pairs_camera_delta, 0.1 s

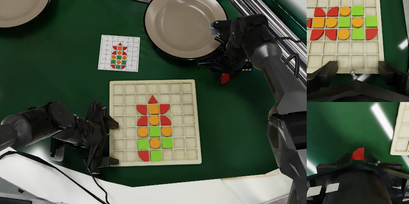R 184 -71 925, -2 35 94, -100 5 -4, 24. L -96 99 863, 46 28 84, 5 94 -34, 76. Camera 865, 5 -36 -93

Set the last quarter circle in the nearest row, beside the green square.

R: position x=-17 y=-6 z=-7 rotation rx=+0.2 ry=-1.7 rz=+1.2 grip=-12 | L: position x=-9 y=+14 z=+9 rotation rx=-2.3 ry=-1.8 rz=+0.6 grip=+1
